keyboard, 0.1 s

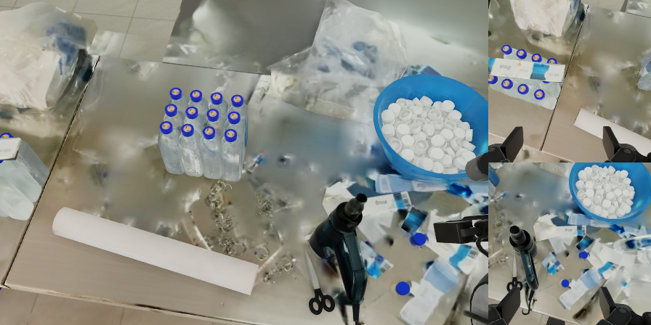R 341 623 245, 0 93 38, 99 -5 12, 90. L -448 615 353, -6 91 42, 99 0 13, 90. Camera 985, 0 87 49, 100 0 0

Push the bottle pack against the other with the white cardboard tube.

R> a13 f5 w1 k1 q3 L> d3 f5 w1 k1 q3
